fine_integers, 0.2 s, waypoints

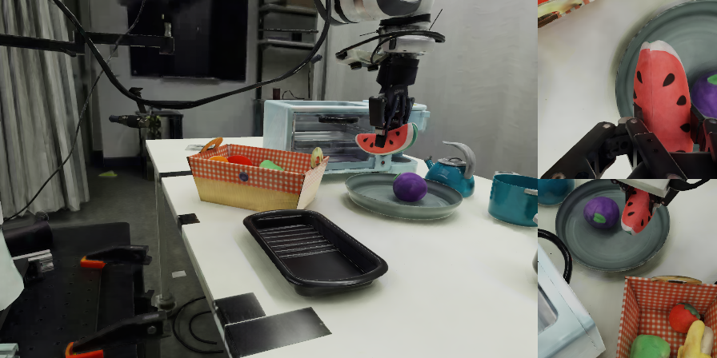R 700 104 150, -1 2 -100, 94 34 -1, 42. Camera 190 -469 271, 38 88 -28, 92 -39 4
69960,10376,15041,-17979,-25499,-120,4186

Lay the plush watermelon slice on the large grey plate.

71460,9719,13439,-17960,-25693,95,231
